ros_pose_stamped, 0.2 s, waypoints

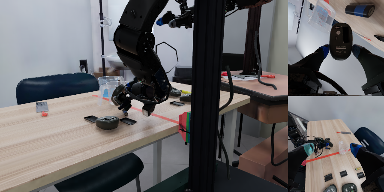R 275 -110 324, 32 90 -29, 95 -31 9, 91. L 291 89 80, 97 -2 -24, -10 86 -50, 57. Camera -405 620 289, 71 -66 -24, -68 -73 0
right_pose: {position: {x: 0.2754, y: -0.1104, z: 0.3236}, orientation: {x: -0.636, y: -0.493, z: -0.501, w: 0.319}}
right_gripper: {position: 0.0906}
left_pose: {position: {x: 0.2914, y: 0.0892, z: 0.0800}, orientation: {x: -0.202, y: 0.760, z: -0.172, w: 0.593}}
left_gripper: {position: 0.0573}

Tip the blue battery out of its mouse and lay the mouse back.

left_pose: {position: {x: 0.2936, y: 0.0914, z: 0.0812}, orientation: {x: -0.199, y: 0.759, z: -0.168, w: 0.596}}
left_gripper: {position: 0.0166}
